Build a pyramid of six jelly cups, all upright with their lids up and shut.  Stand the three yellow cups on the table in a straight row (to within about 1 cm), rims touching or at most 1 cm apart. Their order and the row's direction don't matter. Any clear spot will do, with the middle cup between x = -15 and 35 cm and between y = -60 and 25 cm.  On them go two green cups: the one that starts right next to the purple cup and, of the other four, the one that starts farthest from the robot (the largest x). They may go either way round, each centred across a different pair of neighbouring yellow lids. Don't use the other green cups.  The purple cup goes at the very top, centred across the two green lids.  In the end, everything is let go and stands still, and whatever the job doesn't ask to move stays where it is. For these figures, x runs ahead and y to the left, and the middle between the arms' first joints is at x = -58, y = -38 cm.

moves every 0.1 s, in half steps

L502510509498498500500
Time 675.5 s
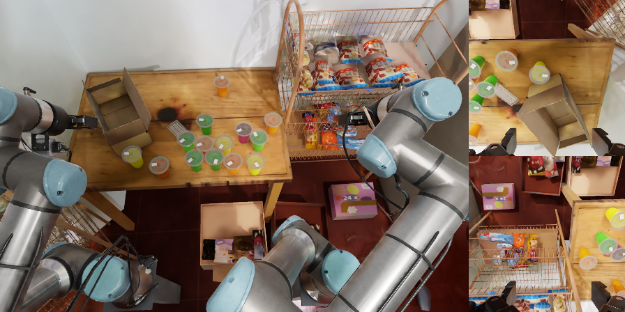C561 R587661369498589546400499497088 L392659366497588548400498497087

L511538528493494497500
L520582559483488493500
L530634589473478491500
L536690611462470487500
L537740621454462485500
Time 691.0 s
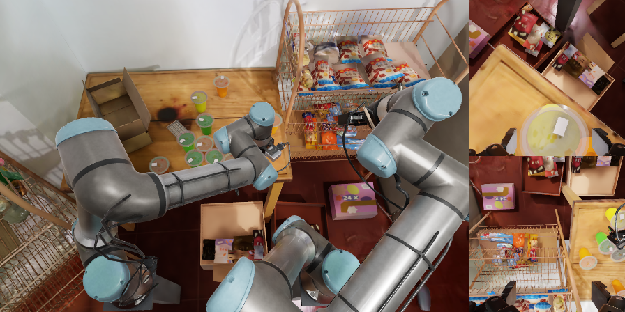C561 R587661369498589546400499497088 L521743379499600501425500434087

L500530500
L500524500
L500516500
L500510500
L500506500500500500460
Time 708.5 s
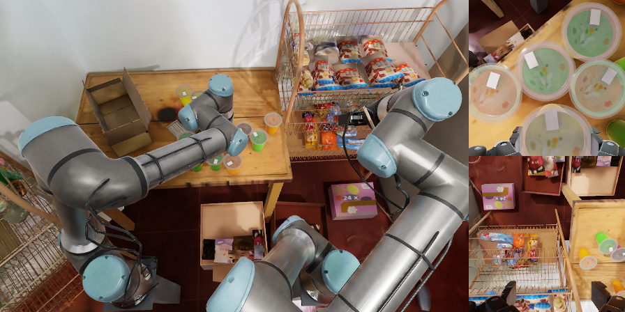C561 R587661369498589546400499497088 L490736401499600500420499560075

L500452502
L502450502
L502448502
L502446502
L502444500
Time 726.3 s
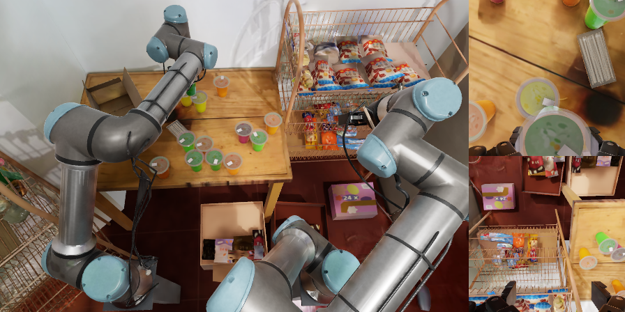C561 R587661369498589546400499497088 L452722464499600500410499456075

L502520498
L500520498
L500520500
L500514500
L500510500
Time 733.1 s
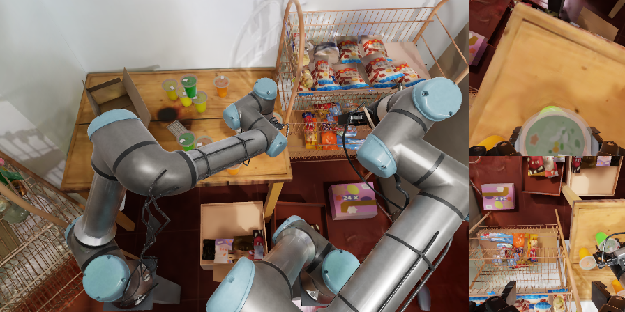C561 R587661369498589546400499497088 L525746407500600501410500456075

L500464500500500500460
L500452500500500500460
L502444500
L502444500
L502442500
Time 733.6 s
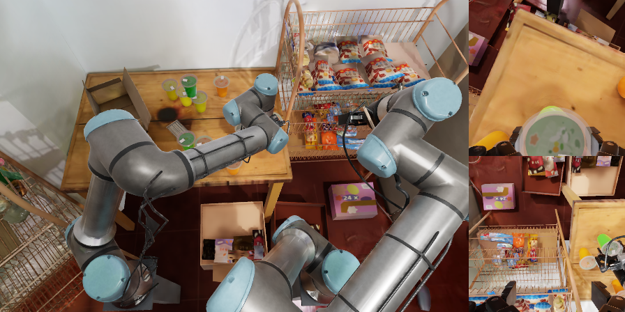C561 R587661369498589546400499497088 L525741407499600500410499456075

L502442500
L502450502
L502450502
L502450502
L502448502
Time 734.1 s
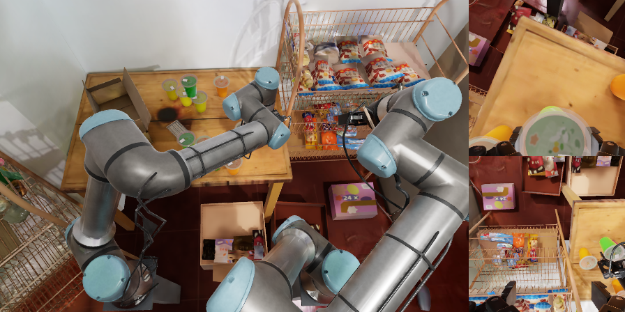C561 R587661369498589546400499497088 L525734407499600500410499456075

L502446500
L502444500
L500442500
L500448500
L500458500
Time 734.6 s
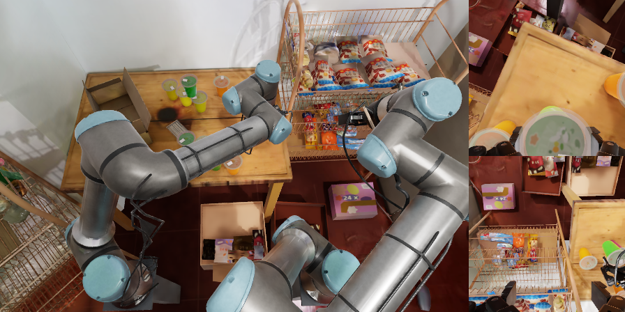C561 R587661369498589546400499497088 L525727407499600500410499456075

L502470500
L502480502
L502486502
L502490502
L502492500
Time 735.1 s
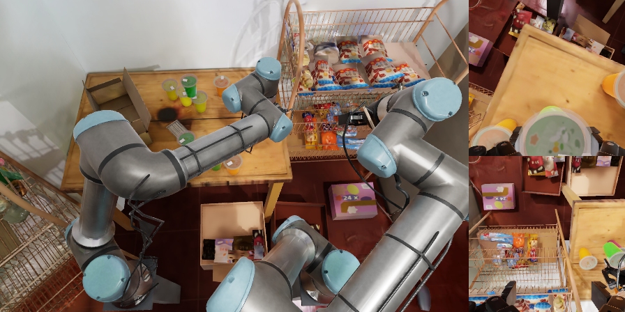C561 R587661369498589546400499497088 L525725407499600500410499456075

L500492500
L500494500
L500494500
L500494500
L500496500
L500496500
L500496500
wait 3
L494494513
L474482550
L442464603
L397444662
L344426715
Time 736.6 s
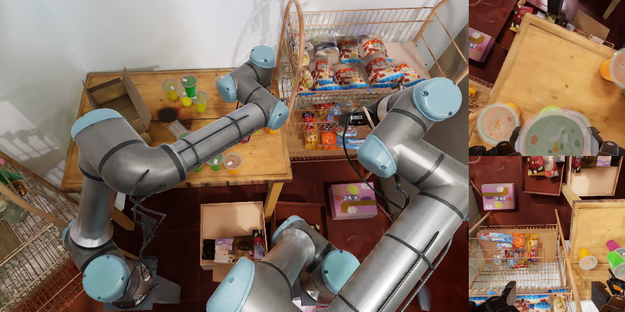C561 R587661369498589546400499497088 L519720417500600501410500456075

L365438680
L320428701
L359450645
L308438666
L349454624
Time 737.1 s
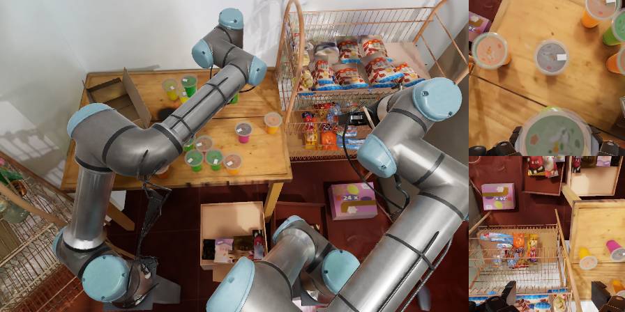C561 R587661369498589546400499497088 L496709445500600501410500456075

L294440643
L249432649
L287446619
L258444612
L255448593
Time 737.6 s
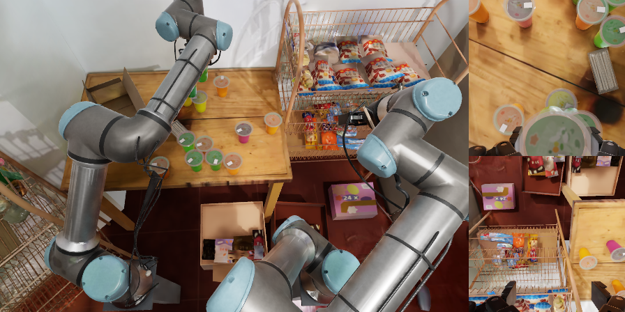C561 R587661369498589546400499497088 L463699465500600501410500456075

L308462568
L319466554
L361476537
L404486525
L438494515
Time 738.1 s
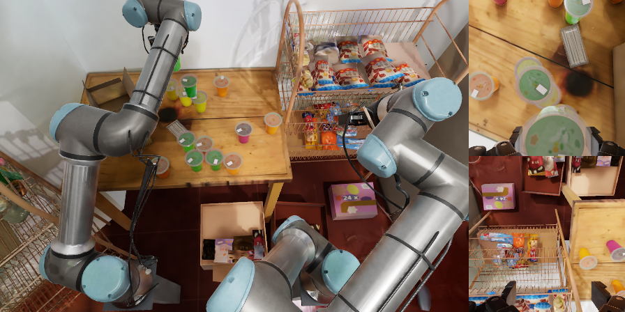C561 R587661369498589546400499497088 L438694473499600501410500456075

L468500508
L485502503
L494504501
L498506502
L498506502
L500506502
L500506500
L500506500
L500506500
L500506500
L500506500
L500506500
L500506500
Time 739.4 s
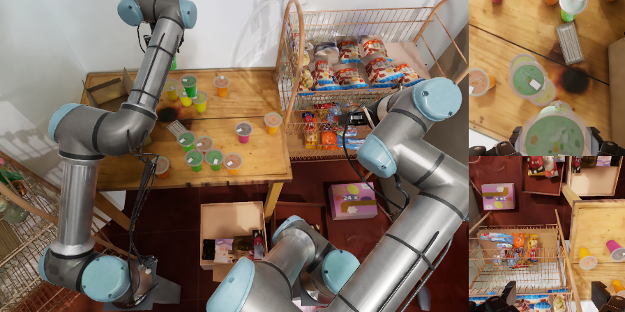C561 R587661369498589546400499497088 L435693473499600501410500456075

L500504502
hold
L500514502
L500526502
L500538502
L500544500
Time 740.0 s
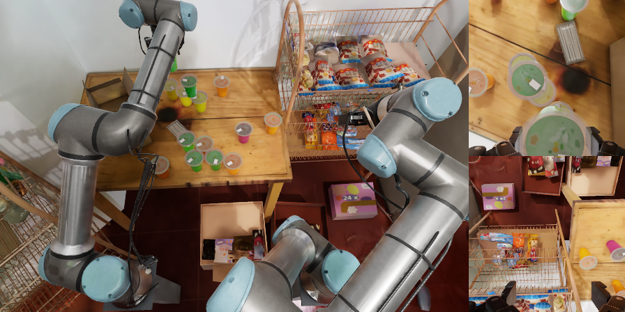C561 R587661369498589546400499497088 L435696474499600500410500456075

L500544500
L500546500
L500548500
L500548500
L500540500
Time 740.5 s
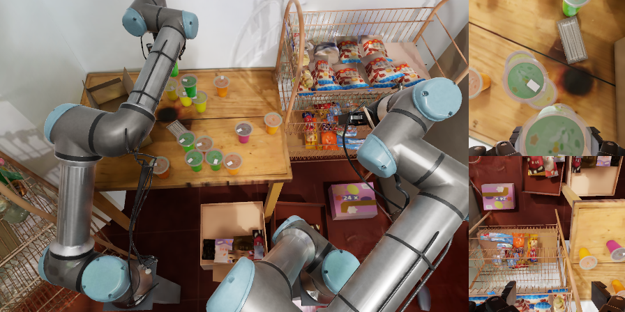C561 R587661369498589546400499497088 L435704474499600500410500456075

L500540500
L500540500
L500542500
L500546500
L500546500
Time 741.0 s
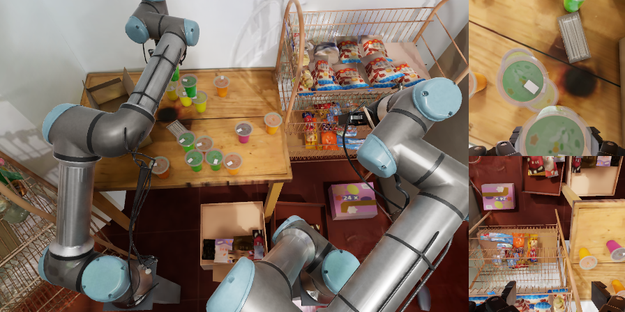C561 R587661369498589546400499497088 L435710474499600500410500456075

L500548500
L500548500
L500548500
L500540500
L500540500
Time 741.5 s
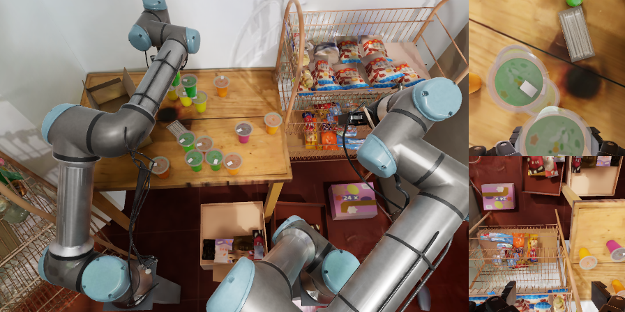C561 R587661369498589546400499497088 L435717473499600500410500456075

L500540500
L500534500
L500534500
L500534500
L500528500
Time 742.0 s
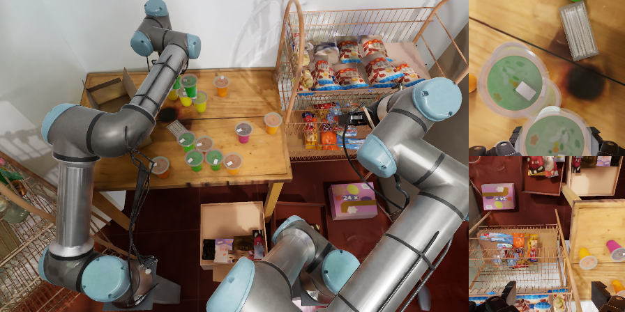C561 R587661369498589546400499497088 L435723473500600500410500456075

L500524500
L500516500
L500512500
L500508500500500500514
L500506500500500500512
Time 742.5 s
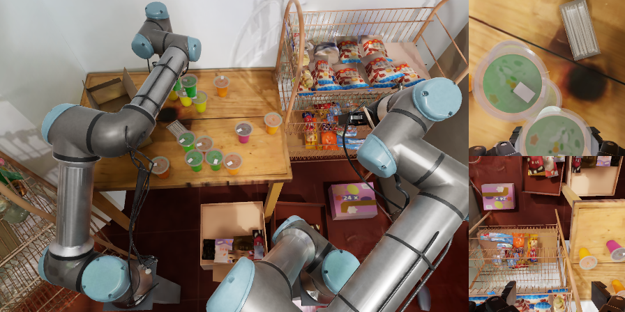C561 R587661369498589546400499497088 L435725473500600501410500456075

L500492500500500500512
L500478500500500500512
L500466500500500500512
L500456500
L500450500
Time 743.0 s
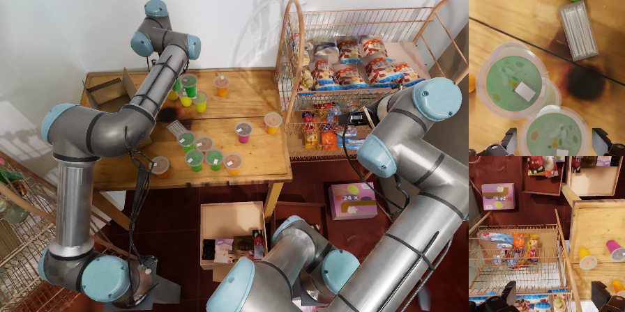C561 R587661369498589546400499497088 L435722473499600500410500456087

L500448500
L500448500
L500448502
L500456502
L500456502
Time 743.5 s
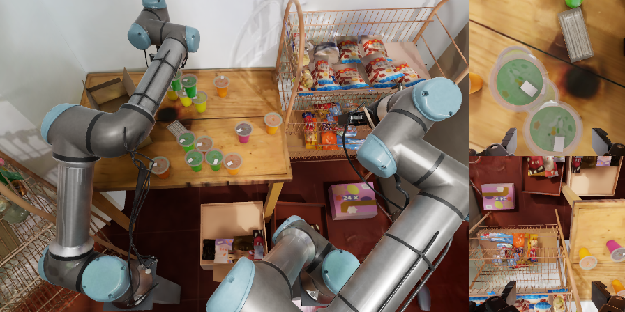C561 R587661369498589546400499497088 L435714473500600501410500456087

L500456500
L500454500
L500454500
L500454500
L500454500
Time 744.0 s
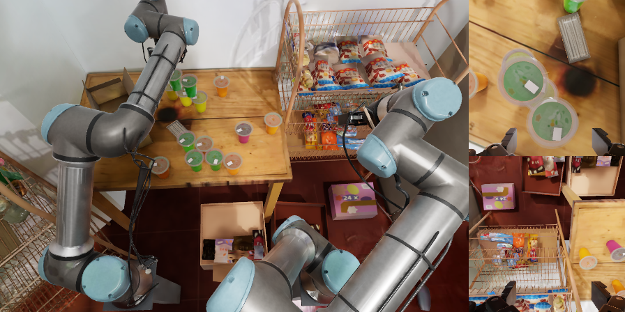C561 R587661369498589546400499497088 L435707473500600501410500456087

L500466500
L500478500
L500488500
L502496502
hold
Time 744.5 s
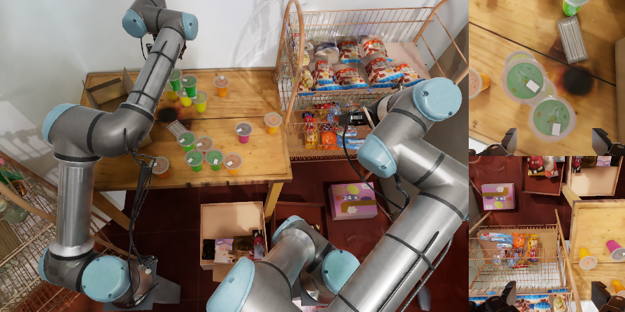C561 R587661369498589546400499497088 L435703473500600501410500456087

hold
hold
hold
hold
L513508496
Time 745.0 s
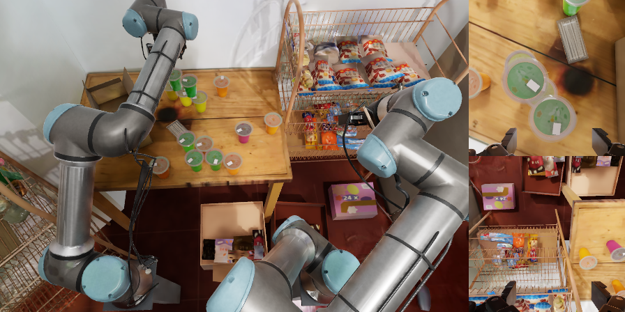C561 R587661369498589546400499497088 L435704474500600501410500456087

L549518487
L604536468
L665556443
L720574411
L685564423
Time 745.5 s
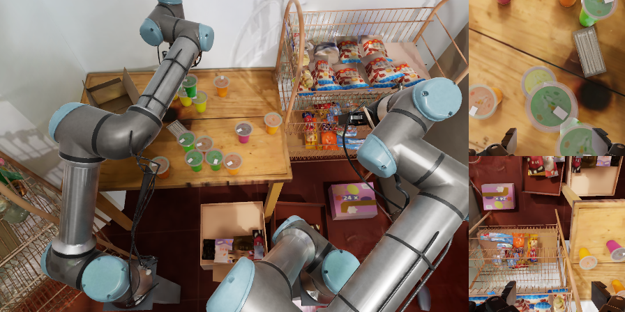C561 R587661369498589546400499497088 L453710468499600500410500456087

L709578392
L723590360
L679572381
L691584350
L687590325
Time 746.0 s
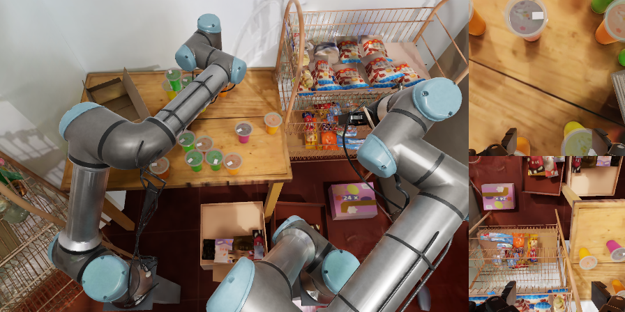C561 R587661369498589546400499497088 L483723450499600500410500456087

L645572356
L642576339
L624572338
L609568341
L584554367
